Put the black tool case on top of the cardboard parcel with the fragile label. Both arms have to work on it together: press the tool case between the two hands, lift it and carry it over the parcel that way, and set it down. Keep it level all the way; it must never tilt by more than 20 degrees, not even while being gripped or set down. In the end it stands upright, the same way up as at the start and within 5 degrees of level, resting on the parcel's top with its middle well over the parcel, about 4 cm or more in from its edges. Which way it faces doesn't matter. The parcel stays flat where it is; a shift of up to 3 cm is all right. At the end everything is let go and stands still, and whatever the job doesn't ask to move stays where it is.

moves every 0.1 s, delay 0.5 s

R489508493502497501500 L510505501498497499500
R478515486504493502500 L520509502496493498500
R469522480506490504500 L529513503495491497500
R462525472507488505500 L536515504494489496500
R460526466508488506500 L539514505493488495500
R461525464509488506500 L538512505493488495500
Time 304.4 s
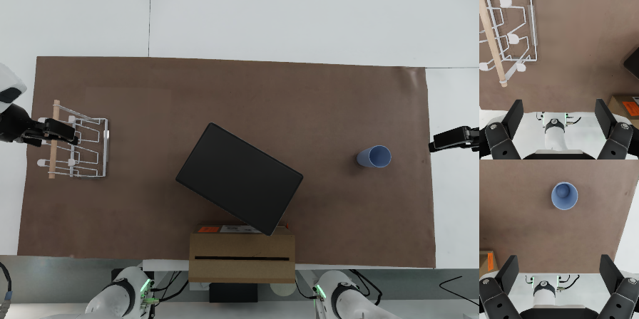C585 R617625267503599488600497500088e602581160 L391639273503599484600497503088e391582165

R461526464509488506500 L538511506493487495500
R461527465509487506500 L537511506492487495500
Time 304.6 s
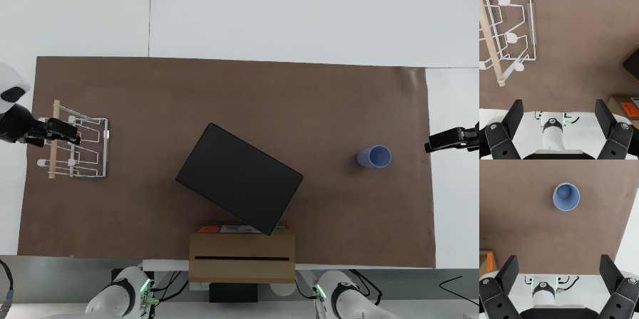C585 R615627267503599489600498503088e602581159 L392641273504598482600497505088e391582166

R462528467509487506500 L537510506492487495500
R462528468510487507500 L538511506492486495500
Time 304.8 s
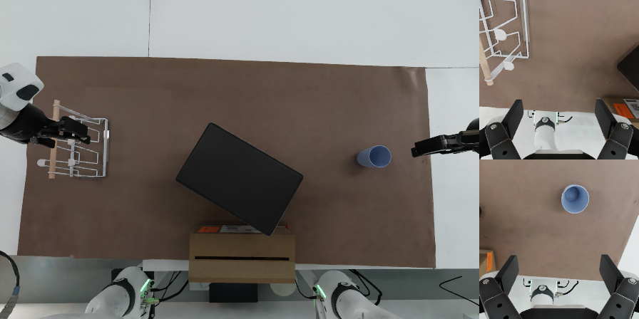C585 R609632264501600492599500510088e601580152 L398644273507598479599496512088e392583168

R462528468510486507500 L538511506492486495500
R462527468510486507500 L538511506492486494500
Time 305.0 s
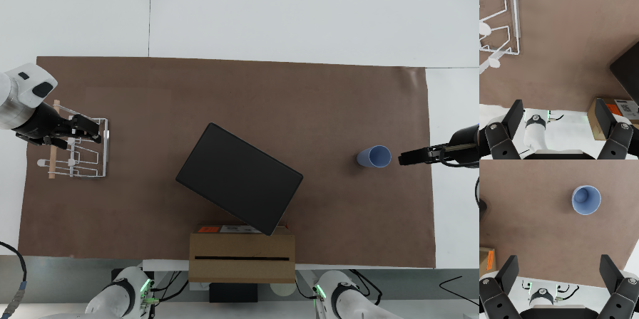C585 R603635260499600495599501516088e601579145 L404647273510597476598495518088e393584171

R462526468510486507500 L538511505492486494500
R461526469511486507500 L538511505491485494500
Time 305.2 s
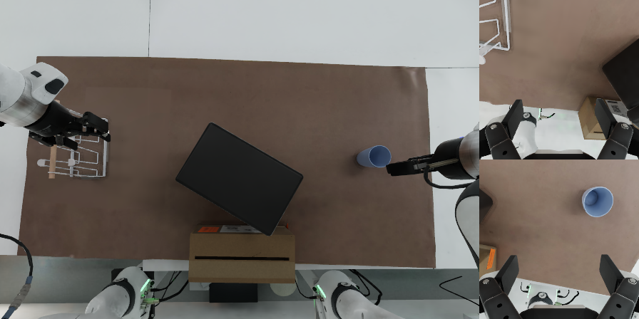C585 R598638256498600498597503523088e600579138 L409649274513596474597494524088e393585173

R463525470511486507500 L536510505492485495500
R463525470511485508500 L537511506491485495500
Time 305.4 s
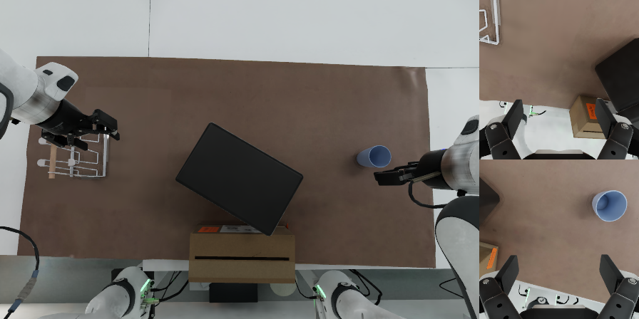C585 R592643253495600502595504530088e600579132 L414652274517594471595493531088e394586176

R463525470511484508500 L538511507491484494500
R467521473511486507500 L535510508492485495500
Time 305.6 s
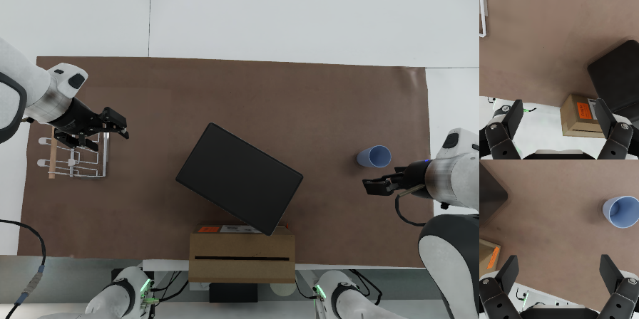C585 R587646250492600505593506536088e601580126 L419654275521593469592492537088e394587178

R467521473511485508500 L535512508492484495500
R465521473512484508500 L537513508492483494500
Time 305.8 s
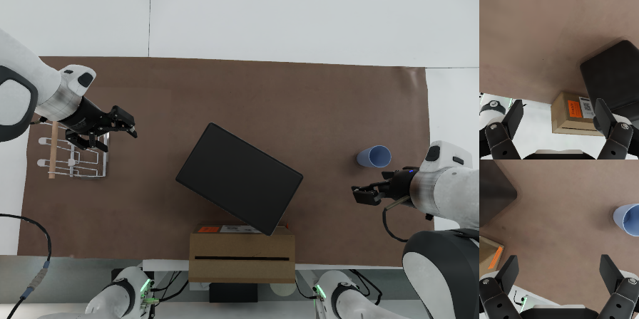C585 R582649247490599508591506542088e601580122 L422656275524591467590491543088e394588179

R471518476510486507500 L532510507493485495500
R470519475511485508500 L533512506492484494500
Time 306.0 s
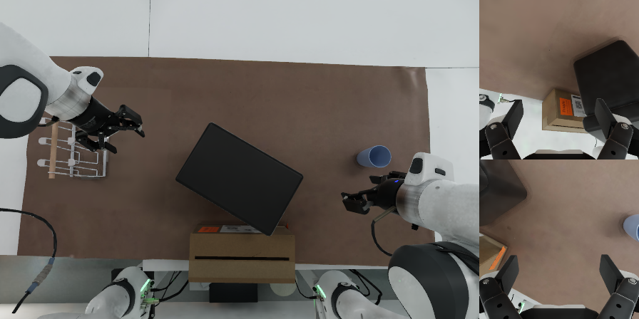C585 R576654243485598512586507551088e603582117 L429658275530588464586492551088e395589182

R468519475512484509500 L535514505491482494500
R475514480510487508500 L528511503493485495500
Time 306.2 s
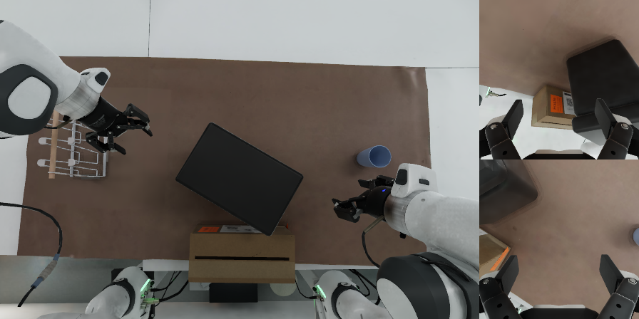C585 R572656241482597514583507556088e604583114 L432660275533587463583492556088e395590183

R476514479510487508500 L528512502493485495500
R477512481510487508500 L527511501493485495500
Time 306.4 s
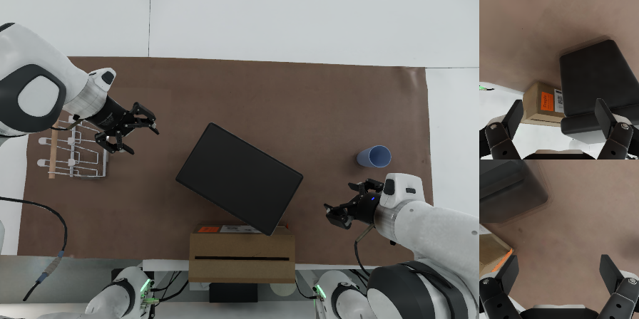C585 R566661238478596517576506564088e607585110 L438662276539584462577493564088e396591185

R478511483510487508500 L526509501493485495500
R480510484508490507500 L523509500494488496500
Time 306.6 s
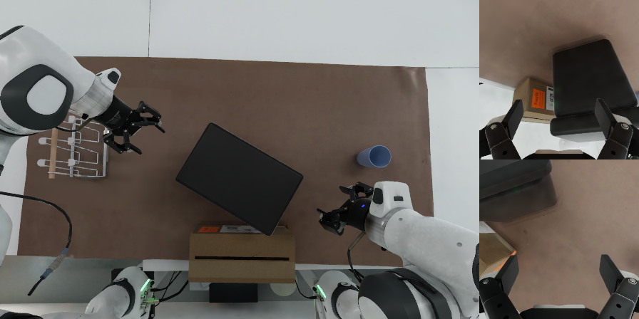C585 R562663236475595519573506569088e608586108 L441664277542582462573494568088e396591186

R483508485506492506500 L521508500495490497500
R486506487505494506500 L519507500497492497500
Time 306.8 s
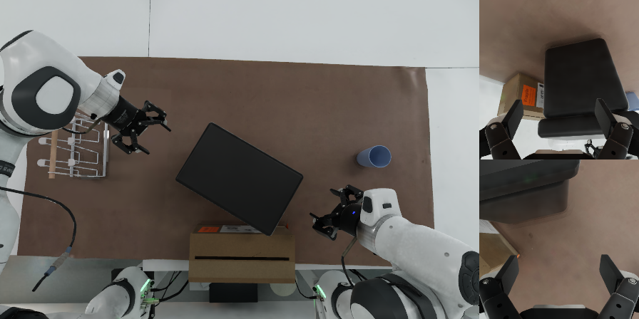C585 R557666233470593521566504575088e611587105 L445667277548579461567496574088e396592187

R488504489504496505500 L517505500497493497500
R490503490504497505500 L515504500498494497500
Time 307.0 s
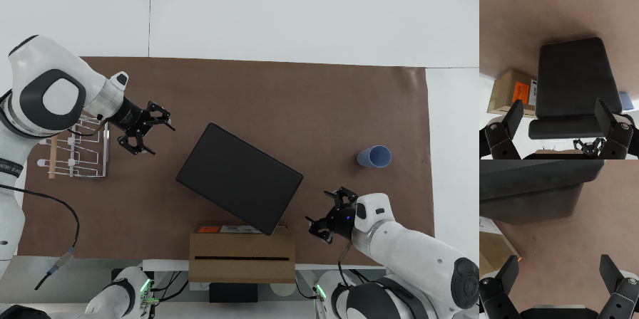C585 R554668231466591523561503580088e614588105 L449668277552577462562497579088e396592188

R490502491504497504500 L514504500498495498500
R491501491504497504500 L514504501498495498500
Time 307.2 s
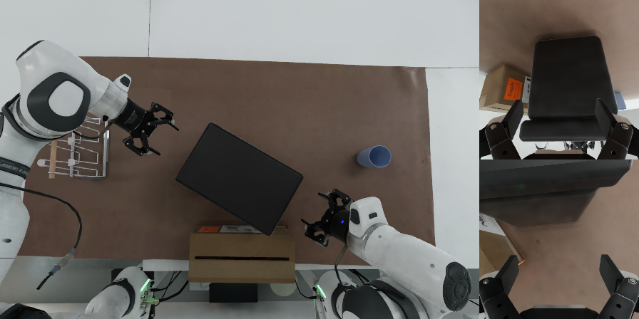C585 R552670230464590523558502582088e615588104 L450669277554575462559498581088e397593188

R491501491504497504500 L514503501498495498500
R492501492503498504500 L513503501499495498500
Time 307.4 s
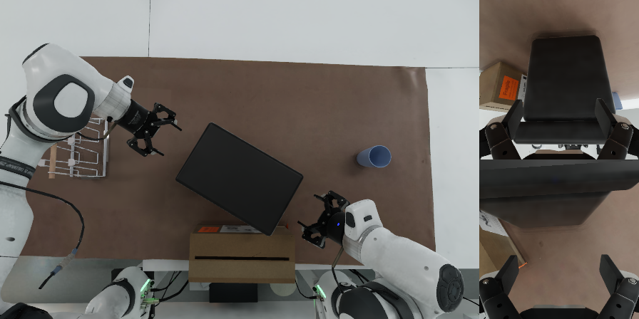C585 R549672228462589523555501584088e617588104 L453671277556574463556499583088e397593188

R494499493503499504500 L510502501499496498500
R496498494503499504500 L508500501499496498500
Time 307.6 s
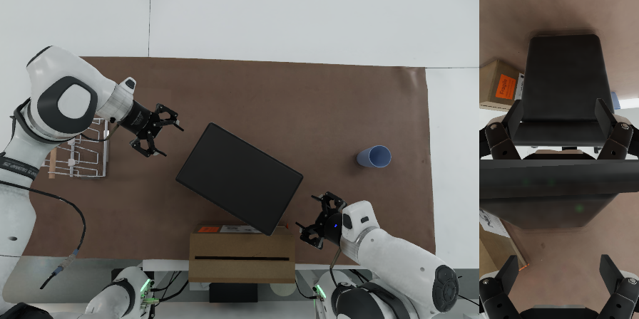C585 R548672228461589524554501584088e617588105 L454671277556574463555500583088e397593188

R498497495503499504500 L507499501499497498500
R499497495502500504500 L507499501499497498500
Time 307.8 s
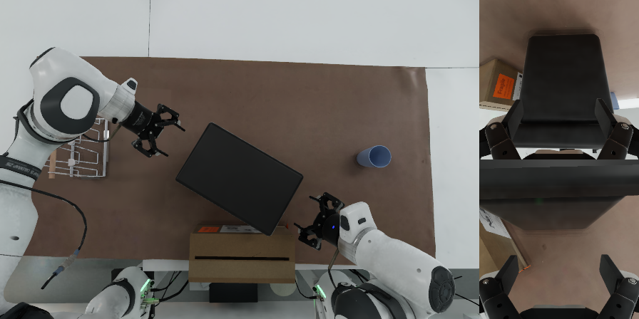C585 R547673227461589524552500585088e618588105 L455672277557573463554500584088e397593188

R499497495502500503500e503506490 L506499501500497498500
R499496496502500503500 L505500501
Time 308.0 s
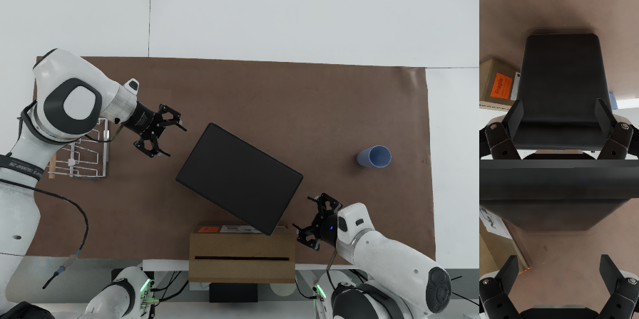C585 R546674227460589524552500586088e619588105 L456673277557573463554500584088e397593188

R500497496502500503500 L503500500
R500498497 L502499499
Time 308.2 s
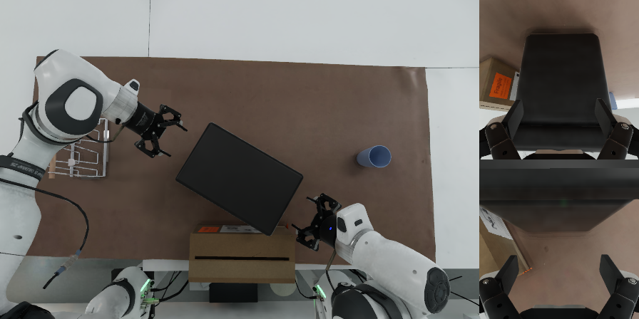C585 R546674226460588524551500586088e619589105 L456673277558573463553500585088e398593188

R500499498 L501498498
L500498499
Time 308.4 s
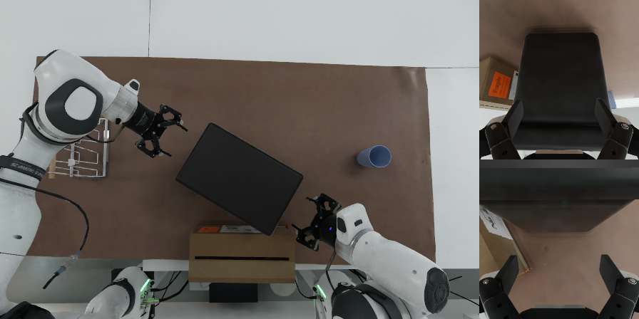C585 R546674226459588524551500586088e619589105 L457673277559572464553500585088e398593188

L499498499
L499498499
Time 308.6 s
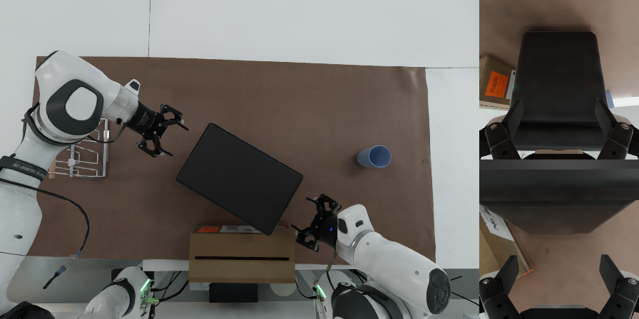C585 R545673226458587525551500586088e619589104 L458673278560572464551500586088e398593188

L499498498
L499498498
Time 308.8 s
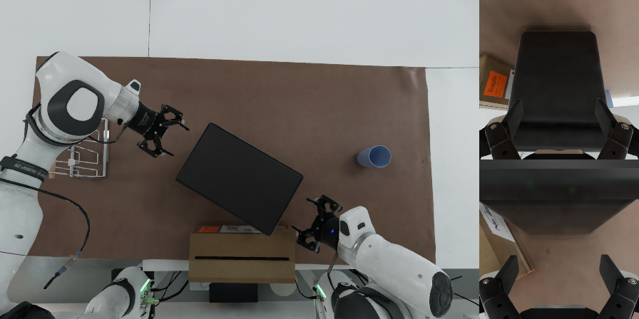C585 R546673225457586526551500586088e620590103 L458673278560572464551500586088e398593188

L499499498
L499499499
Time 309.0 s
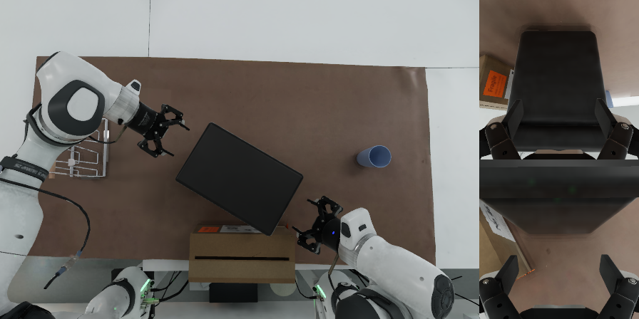C585 R546673225457586526551500586088e620591102 L458673278560572464551500586088e398593188

R500501502
R500501502
R500501502
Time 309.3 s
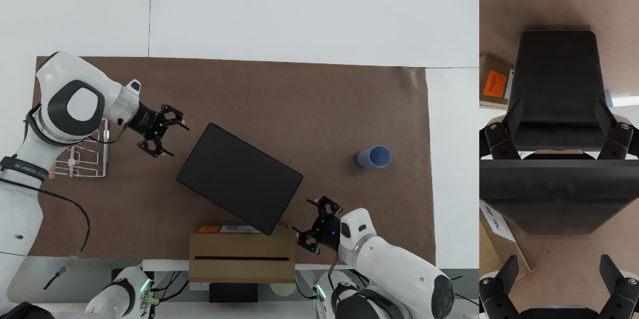C585 R546673225457586526551500586088e620591102 L458673278560572465551500586088e398593188

R500501502
R500501502
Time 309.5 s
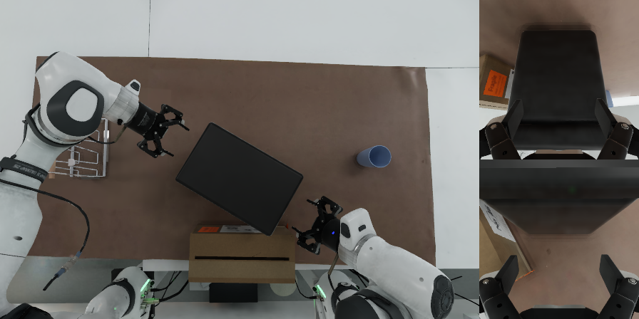C585 R546673225457586526551500586088e620591102 L458672277560572465551500586088e398593188

hold
hold
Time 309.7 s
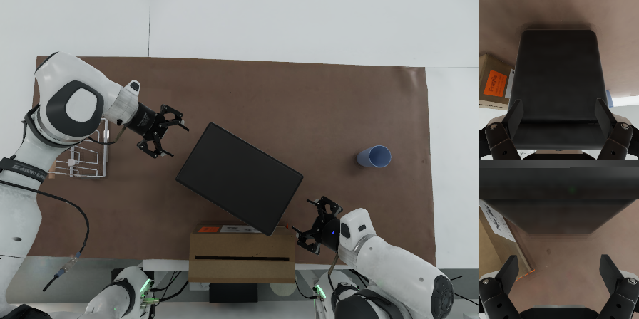C585 R546673225457586526551500586088e620591102 L458672277560572465551500586088e398592188

hold
R500498501
R500498501
R500498501
hold
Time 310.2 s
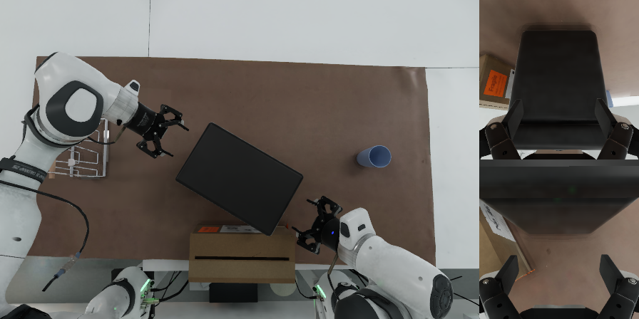C585 R546673225457586526551500586088e620590102 L458672277560572465551500586088e398592187

hold
hold
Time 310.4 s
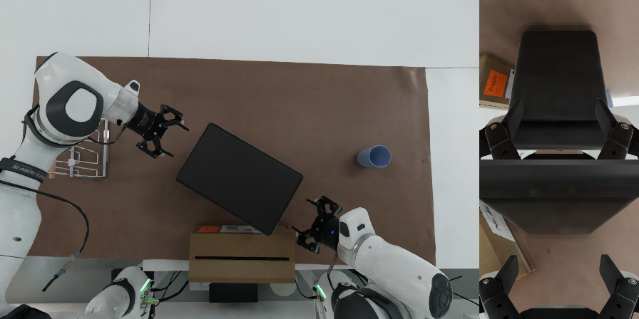C585 R546673225457587526551500586088e620590103 L458672277560572465551500586088e398592187

hold
R492500504 L508501495
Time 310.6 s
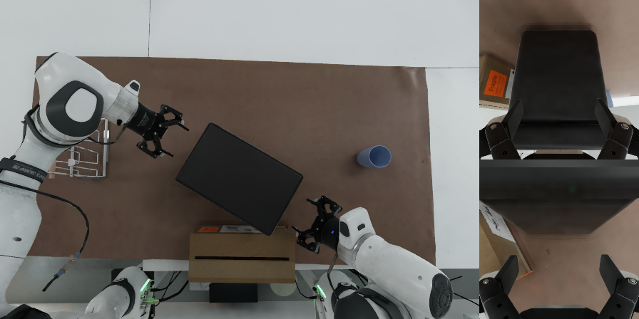C585 R545673225457586526551500586088e620590103 L458672277560572465551500586088e398592187

R483499509 L517501490
R476498513 L523501486499500501500
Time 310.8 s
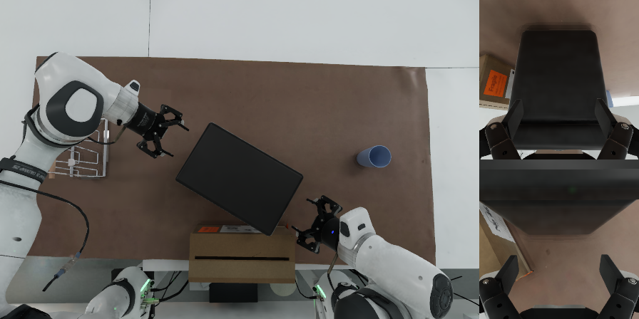C585 R545673226457586526551500586088e620590103 L458672277560572465551500586088e398592187

R472499515 L526500483
R473500514 L523499484
R475500512 L519498486
R480500509 L513498488
R483499506 L510498490
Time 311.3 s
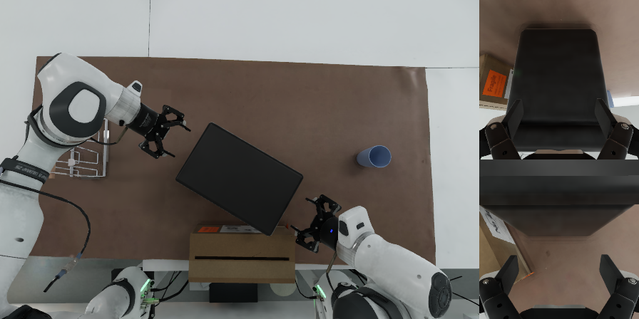C585 R543672227457586526551500586088e618589105 L461673276559572464552500586088e399592187

R486499504 L508498492
R487498503 L508498493
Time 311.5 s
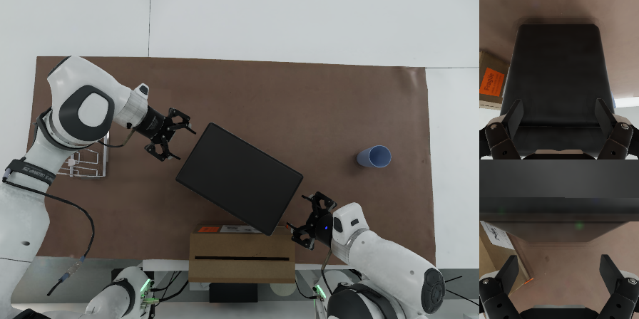C585 R540672229457587526550499586088e617586109 L465673274559572464552501586088e400592186

R488498502 L508498493
R489497502 L508497492
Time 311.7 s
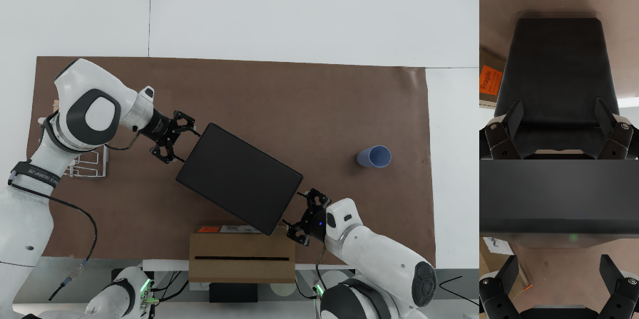C585 R537673231457587525550499587088e615585112 L467673272559572464552501586088e400591185

R489496502 L509496492499500499500
R489494502501501501500 L510495491499501498500
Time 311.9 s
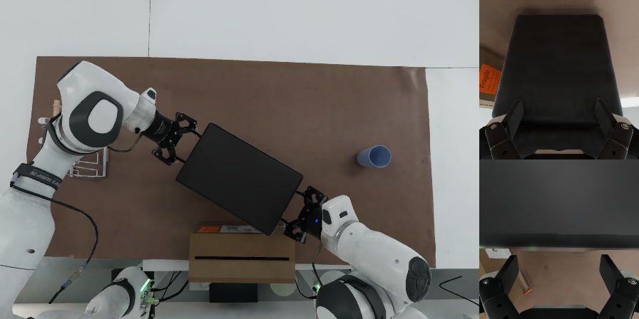C585 R536673232457587525550500587088e614584114 L468673272559572464552501586088e400591185

R488489502502501502500 L512491490498501497500
R485484504503501503500 L515486488498501496500
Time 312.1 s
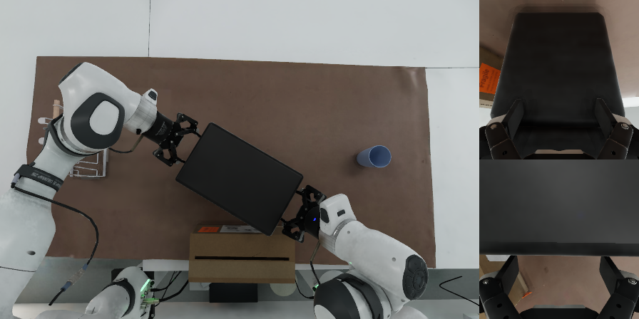C585 R535673233457587525550500587088e613584115 L469673271559572464552501586088e400591184

R484481505504501503500 L517483487498501496500
R482478506504501504500 L519480486498502495500
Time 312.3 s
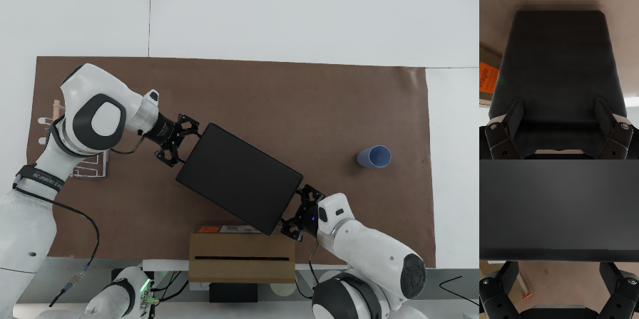C585 R534672233457587525550500587088e613583116 L470673271559572464552501586088e400591184

R481474507505501504500 L522478485498502495500
R479471508505501505500 L524476483498503494500
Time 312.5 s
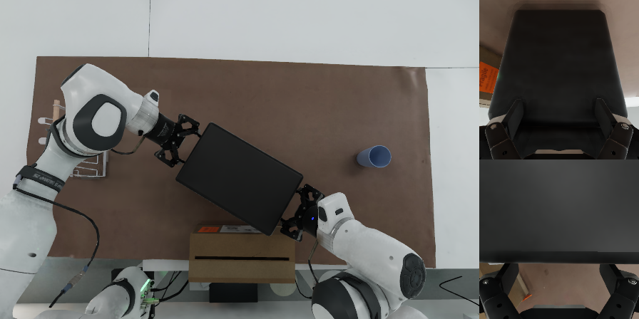C585 R534672233457587525550500586088e613583116 L470673270559572464551501586088e401591184

R477468509506500505500 L526474482497503494500
R475465510507501506500 L528472480497503494500
R473461511507501506500 L530470479496503494500
